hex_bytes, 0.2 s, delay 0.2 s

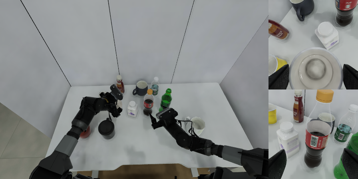R 111 656 373, -41 35 84, 87 -12 48, 79. L -109 622 401, 28 81 51, 61 26 -75, 74. Camera 844, -2 78 63, 100 2 0

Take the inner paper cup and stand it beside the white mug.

7E179F7608C084173731D8249047CA7A886493C48B
